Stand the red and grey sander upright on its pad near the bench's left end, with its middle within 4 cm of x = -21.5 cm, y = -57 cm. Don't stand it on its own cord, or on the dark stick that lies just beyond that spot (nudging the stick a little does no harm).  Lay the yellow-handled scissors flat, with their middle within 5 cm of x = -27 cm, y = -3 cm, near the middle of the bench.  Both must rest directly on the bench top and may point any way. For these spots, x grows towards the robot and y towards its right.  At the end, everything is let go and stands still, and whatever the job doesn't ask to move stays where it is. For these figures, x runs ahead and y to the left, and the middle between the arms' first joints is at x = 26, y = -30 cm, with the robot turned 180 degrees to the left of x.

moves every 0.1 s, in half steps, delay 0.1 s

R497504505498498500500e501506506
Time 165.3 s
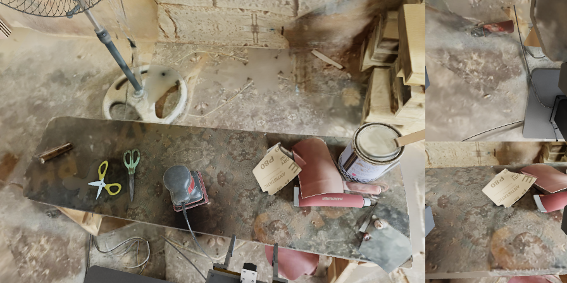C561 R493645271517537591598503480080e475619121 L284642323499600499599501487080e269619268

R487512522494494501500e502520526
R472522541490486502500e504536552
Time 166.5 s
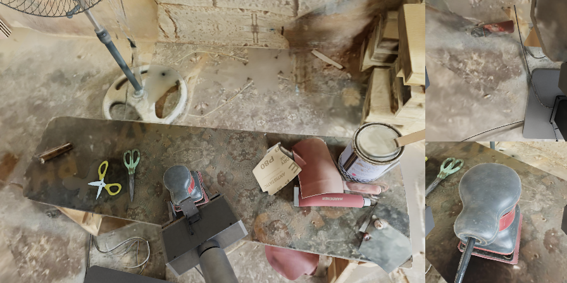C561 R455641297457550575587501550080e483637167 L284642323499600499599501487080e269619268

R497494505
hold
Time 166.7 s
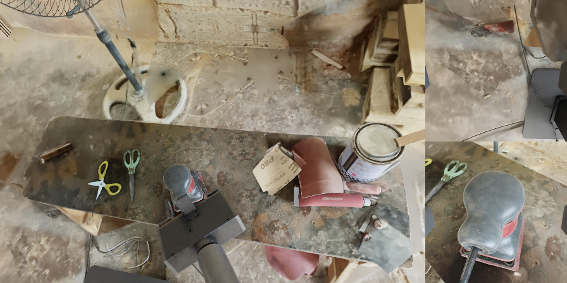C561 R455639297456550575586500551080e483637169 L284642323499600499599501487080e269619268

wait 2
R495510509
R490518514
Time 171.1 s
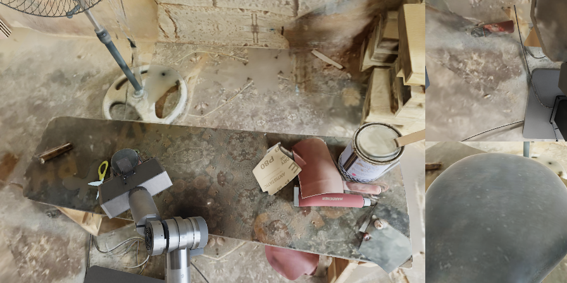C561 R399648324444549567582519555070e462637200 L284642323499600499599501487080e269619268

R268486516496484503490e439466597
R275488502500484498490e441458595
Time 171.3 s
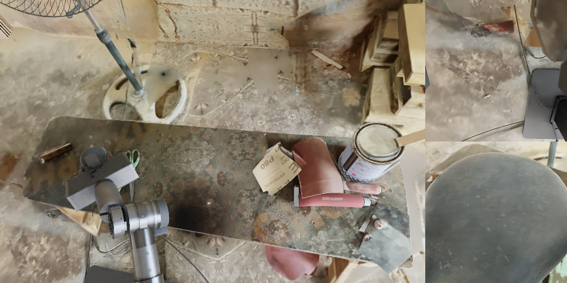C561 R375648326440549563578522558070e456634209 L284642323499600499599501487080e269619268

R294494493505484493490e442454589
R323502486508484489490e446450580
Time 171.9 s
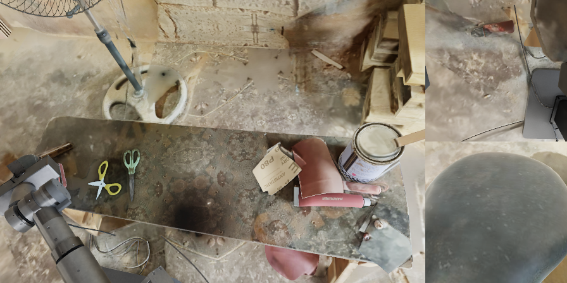C561 R328650324438551559572507569070e441620232 L284642323499600499599501487080e269619268

R458504505513496490490e477468530
R476500504509498494490e486482516
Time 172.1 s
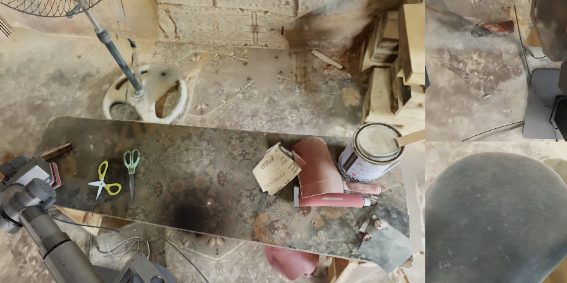C561 R325651324439551560572503570070e439617234 L284642323499600499599501487080e269619268

R490498502e495492507
R496498499
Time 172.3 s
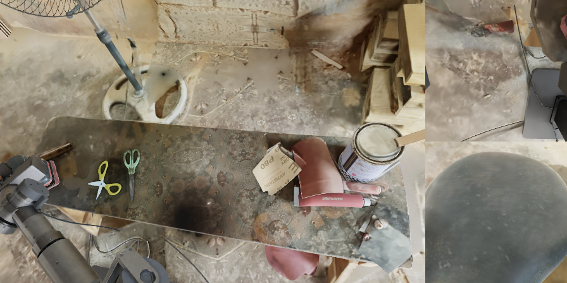C561 R323651324439551561571500570070e438615236 L284642323499600499599501487080e269619268

hold
hold
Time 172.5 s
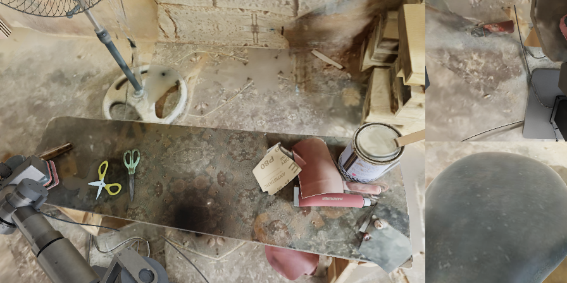C561 R323651324439551561571500570070e438615236 L284642323499600499599501487080e269619268

hold
R500512500
R500522500
R500524500
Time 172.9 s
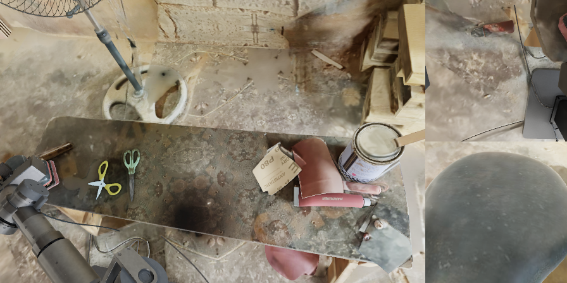C561 R323653325439550562571500570070e438615236 L284642323499600499599501487080e269619268

R500522498
R500516498e489510482
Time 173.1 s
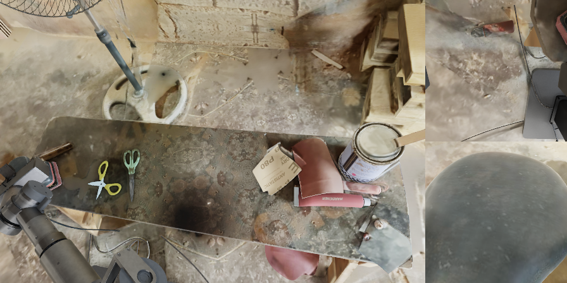C561 R323655325439550562571500570070e437616235 L284642323499600499599501487080e269619268

R500510498e487508482
R500506498496500501514
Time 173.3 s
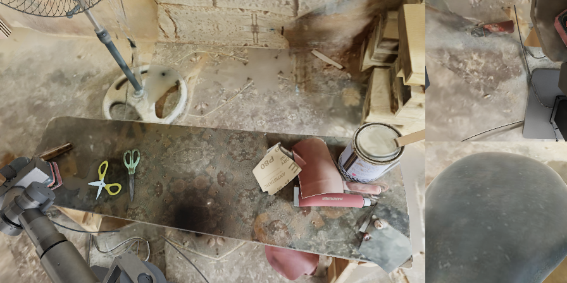C561 R322655325439550562571499571070e437616234 L284642323499600499599501487080e269619268

R502506498498500500511
R502504500500500500508
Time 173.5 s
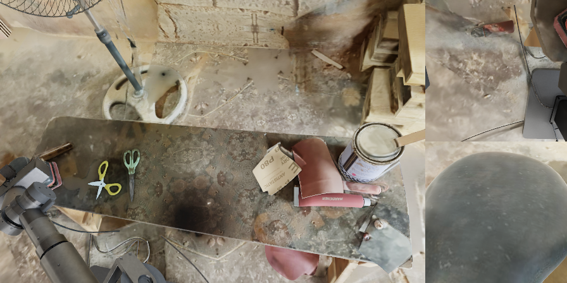C561 R322655325438550561571501571081e436616234 L284642323499600499599501487080e269619268

R502506500
R502504500
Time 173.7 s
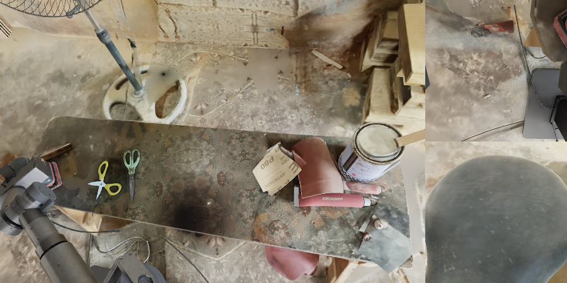C561 R322654325438550561571501571081e437617234 L284642323499600499599501487080e269619268

hold
R511488492
R519474483
R532452472
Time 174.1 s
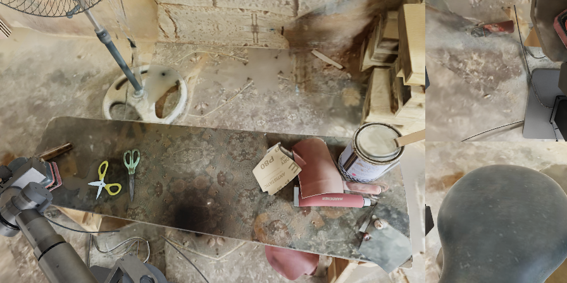C561 R322651322438549561570500571081e438618233 L284642323499600499599501487080e269619268

R543438467
R555442477500502500485
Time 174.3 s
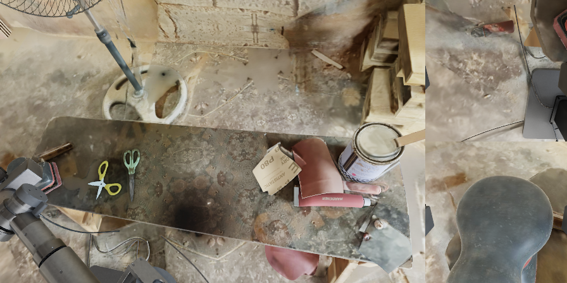C561 R326643318438550561570500571081e442620232 L284642323499600499599501487080e269619268

R565450487500502500485
R556464493500500500490
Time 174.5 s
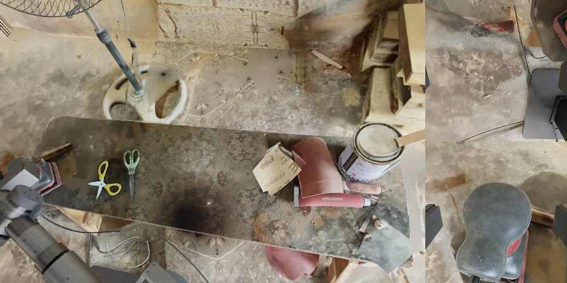C561 R333638317438550561570500571066e447621232 L284642323499600499599501487080e269619268

R540480497500500500494
R522494500
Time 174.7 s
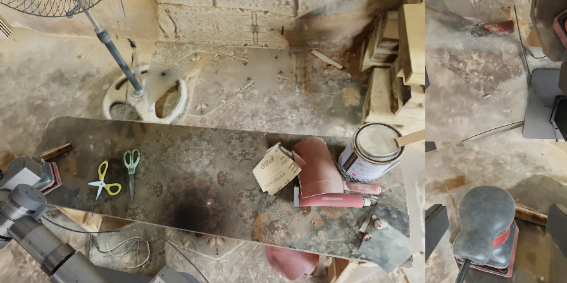C561 R337635316438550561570501571060e450622232 L284642323499600499599501487080e269619268

R509502503e511498506
hold
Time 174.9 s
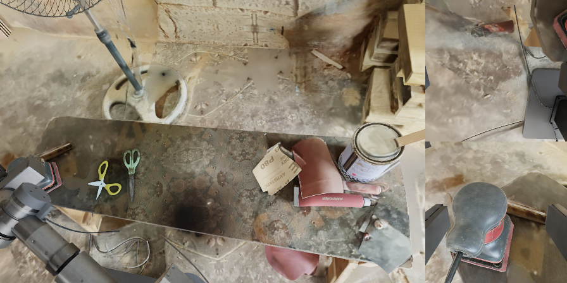C561 R338635316438550561571501571060e451622232 L284642323499600499599501487080e269619268

R502504502
R502504500
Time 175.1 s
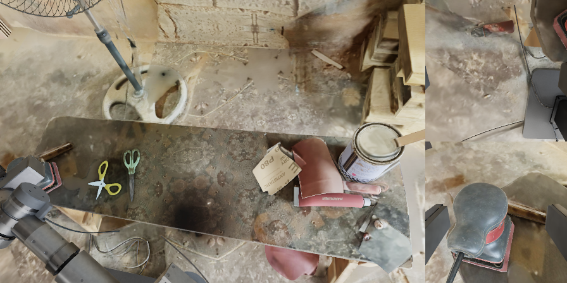C561 R338635316438550561571501571060e452622233 L284642323499600499599501487080e269619268

R502504500
R502504500
R502506500
R502504500
R502504500
R502504500
R502504500
R502504500
R502504502
R502504502
R502504500
hold
R504508501500500498500e500500500
R511522506498498490500e503498504
R524540510497494482500e504494512
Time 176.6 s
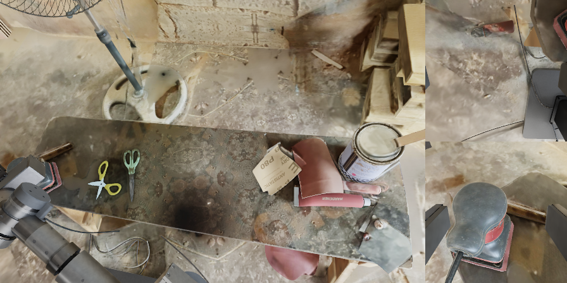C561 R339636316439551560570499571060e452622233 L284642323499600499599501487080e269619268

R535556515496490474500e509490515
R548568519495488468500e509486521
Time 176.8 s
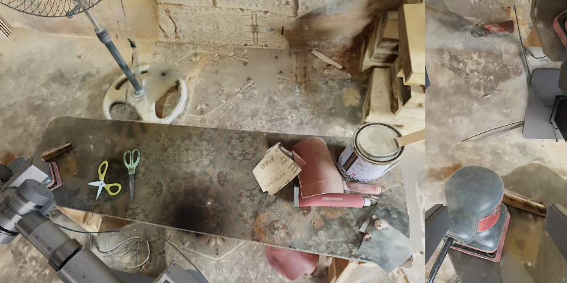C561 R342642317442558557566493574060e453621235 L284642323499600499599501487080e269619268

R556572517493484467500e512484522
R565576514490480465500e512482524
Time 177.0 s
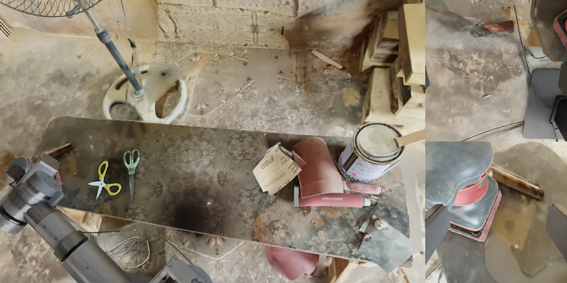C561 R347650318446567552560487579060e454619237 L284642323499600499599501487080e269619268

R573574510488478463500e513480528
R576568506486474464500e513476530
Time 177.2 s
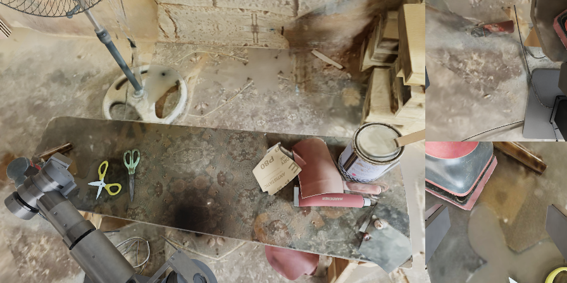C561 R355659319452576544550483585060e455617240 L284642323499600499599501487080e269619268

R577560502485470468500e513476530
R576550496483468472500e515476528
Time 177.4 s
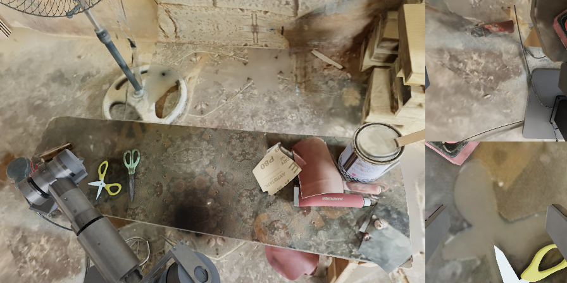C561 R362665318457584534537482591060e456615243 L284642323499600499599501487080e269619268

R576542492482468477500e515476528
R569530491483470483500e514476526
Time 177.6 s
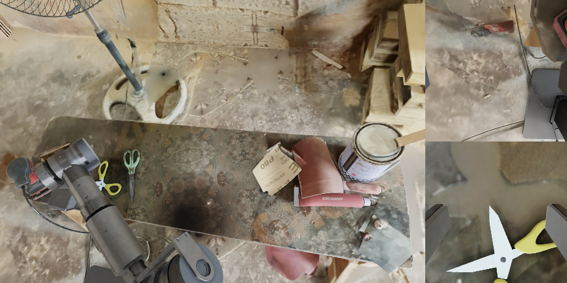C561 R370670317461590522523486596060e457612246 L284642323499600499599501487080e269619268

R563520488484470486500e514478522
R555510487485472492500e511478520
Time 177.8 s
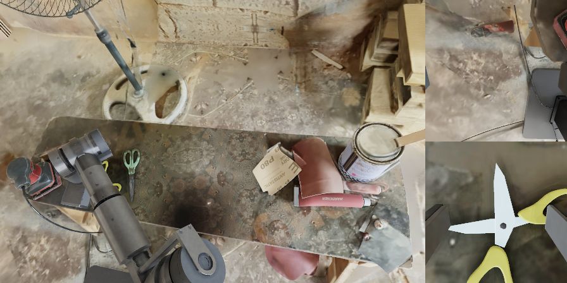C561 R377672315464593512510491599060e459610248 L284642323499600499599501487080e269619268

R547504488487478496500e511482518
R537502490489482496500e509484515
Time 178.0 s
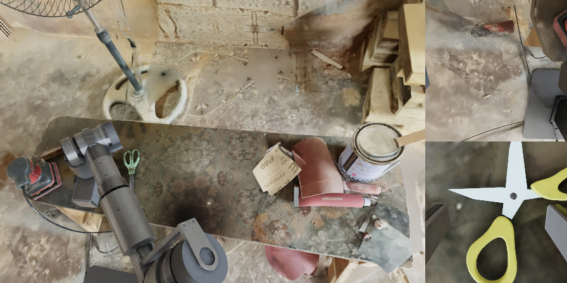C561 R381673313465593504501496600060e460608250 L284642323499600499599501487080e269619268

R527500493491486497500e506486511
R516500497496492499500e503494506
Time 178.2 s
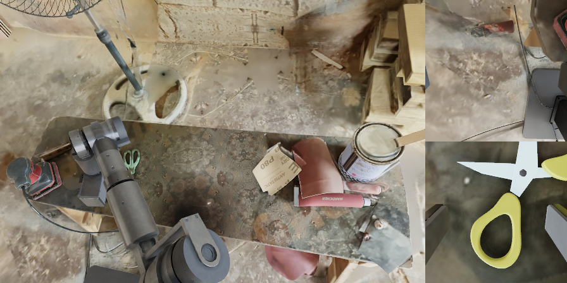C561 R384673313465594499496500600060e460606251 L284642323499600499599501487080e269619268

R506500499e502500502
hold
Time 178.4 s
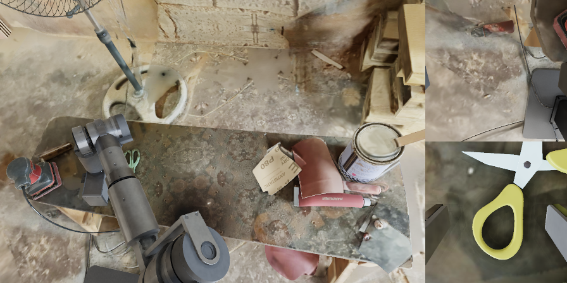C561 R385673312466594498494500600060e460606252 L284642323499600499599501487080e269619268

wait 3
R504504499
R504504501
R504504501
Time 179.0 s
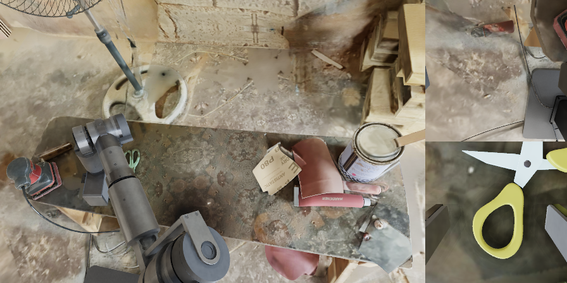C561 R385673313466594498494500600060e461606252 L284642323499600499599501487080e269619268

R504506499
R504506499
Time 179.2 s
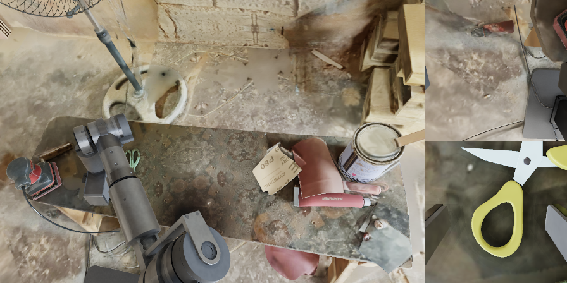C561 R386673313466594498494500600060e461606252 L284642323499600499599501487080e269619268

R504506499
R504504499e492510489
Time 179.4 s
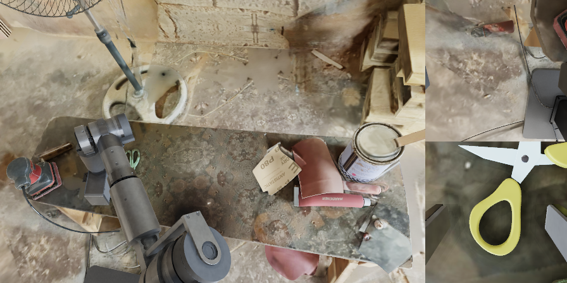C561 R386673313466594498494500600060e461606251 L284642323499600499599501487080e269619268

R504504499e492510489
R495504497
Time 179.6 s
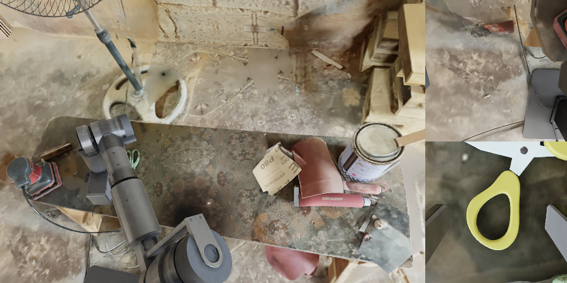C561 R388674313466594498495500600060e460607251 L284642323499600499599501487080e269619268

R498506500
R500506500
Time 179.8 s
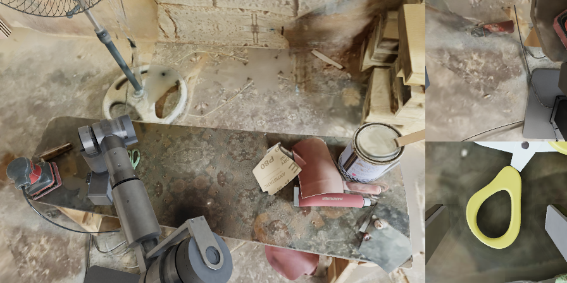C561 R388675314466594498495500600060e460607250 L284642323499600499599501487080e269619268

R500504498
R500504498
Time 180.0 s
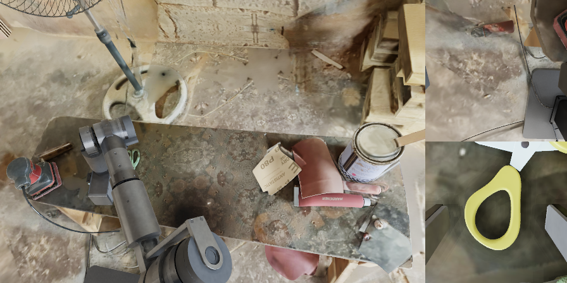C561 R387675313466594498495500600060e460607250 L284642323499600499599501487080e269619268

R500506500
R500506500
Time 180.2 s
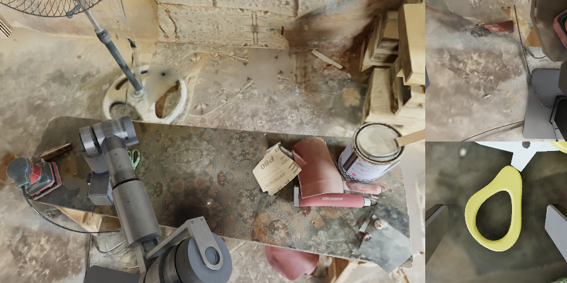C561 R387675313466594498495500600060e460607250 L284642323499600499599501487080e269619268

R500506498e492508491
R500506500e490510489
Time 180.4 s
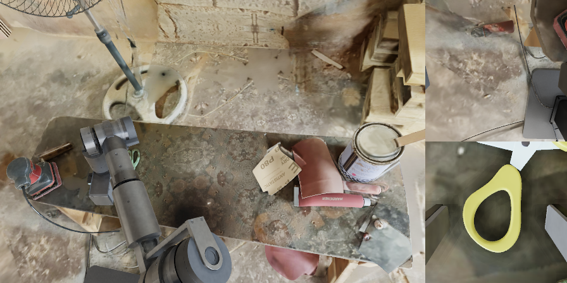C561 R388676314466594499494500600060e459608250 L284642323499600499599501487080e269619268

R496504499
R498504498
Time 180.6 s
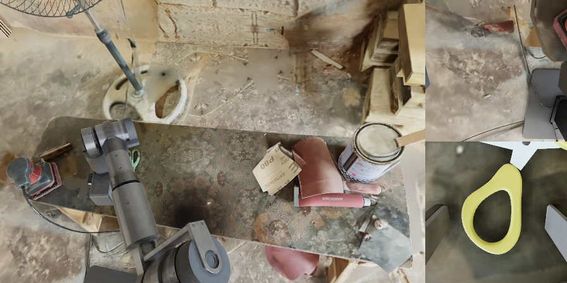C561 R387676314466594498495500600060e458608249 L284642323499600499599501487080e269619268

R500500500
R500500500
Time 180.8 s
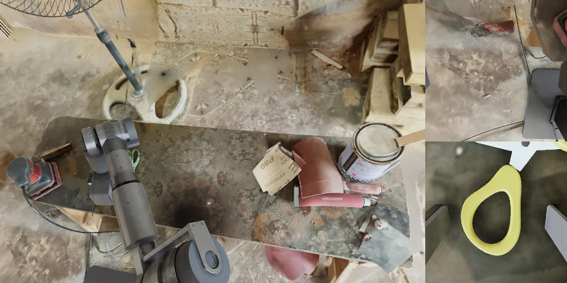C561 R387676314466594498495500600060e458608249 L284642323499600499599501487080e269619268

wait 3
R500498500
R500498500500500500460
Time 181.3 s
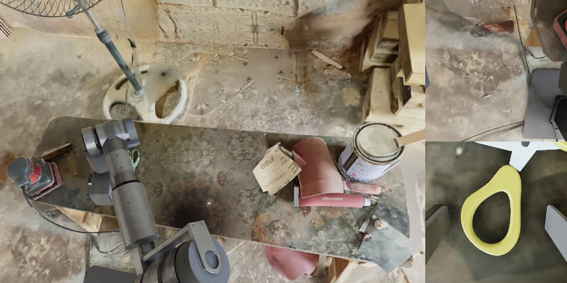C561 R387676314465594498495500600060e458608249 L284642323499600499599501487080e269619268

R500500500500500500460
R500500500500500500461
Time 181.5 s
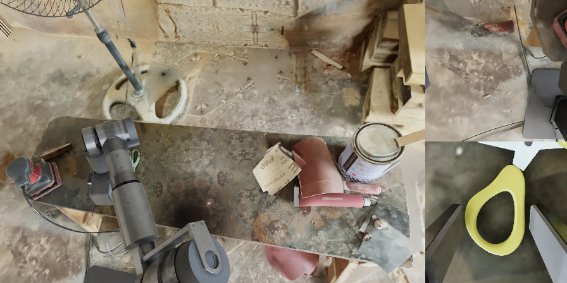C561 R387676314465594498495500600036e458608249 L284642323499600499599501487080e269619268

R500500500500500500466
R500500500500500500466
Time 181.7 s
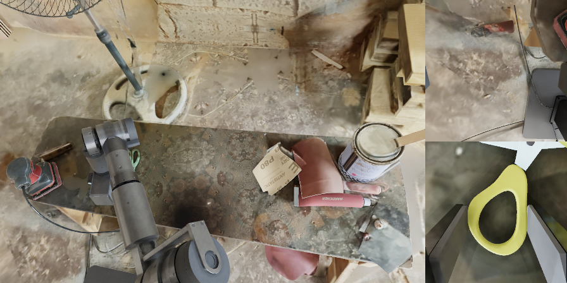C561 R387676314465594498495500600036e458608249 L284642323499600499599501487080e269619268

R500500500500500500466
R500484500
R500468500
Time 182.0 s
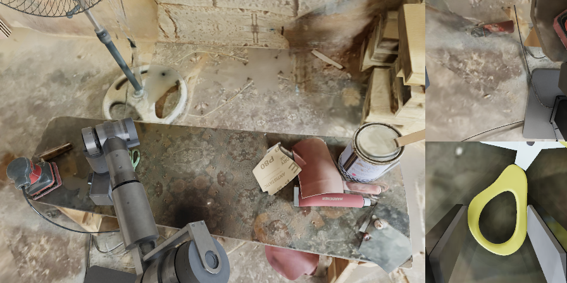C561 R387676313466594498495500600036e458608249 L284642323499600499599501487080e269619268

R500446502
R500428502
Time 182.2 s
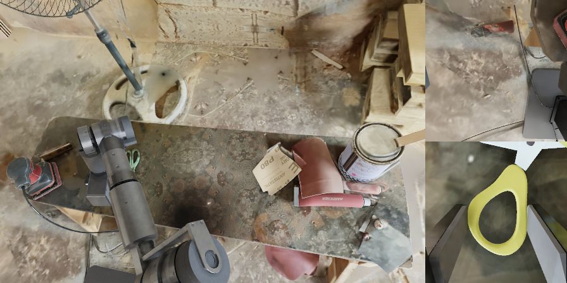C561 R387672312466594497494501600036e458607250 L284642323499600499599501487080e269619268

R501456504
R501488506
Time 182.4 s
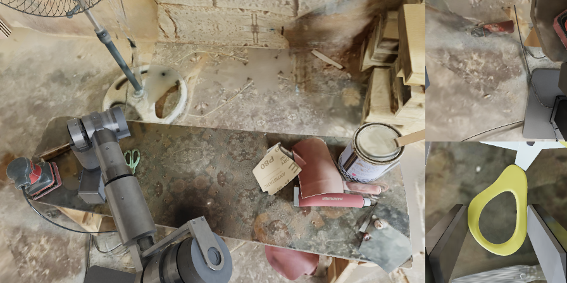C561 R387666313466594497494501600036e459606251 L284642323499600499599501487080e269619268

hold
hold
